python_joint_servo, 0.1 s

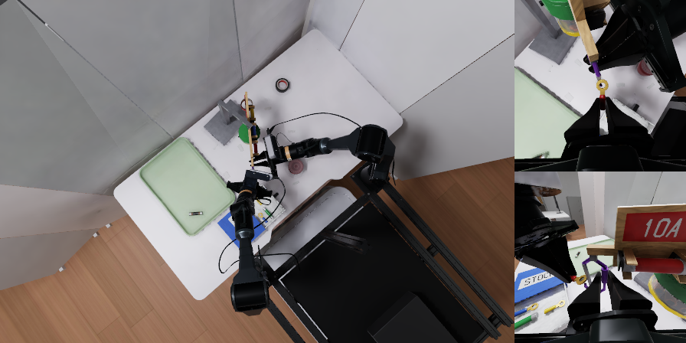R joints 33 110 -45 -36 -48 15, 332 34 156, 45 85 -28, 89 -46 0, 10. L joints -32 89 -50 -21 27 37, 284 79 149, 31 -42 -85, -80 -60 0, 9. Camera 179 144 1284, 10 -9 -99, -65 -76 0
right.servo_j([0.569, 1.914, -0.791, -0.623, -0.832, 0.264])
right.gripper.move(0.010)
left.servo_j([-0.555, 1.545, -0.866, -0.371, 0.473, 0.646])
left.gripper.move(0.009)

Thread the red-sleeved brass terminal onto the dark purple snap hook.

right.servo_j([0.566, 1.916, -0.802, -0.624, -0.850, 0.273])
right.gripper.move(0.000)
left.servo_j([-0.548, 1.572, -0.889, -0.376, 0.486, 0.654])
left.gripper.move(0.000)
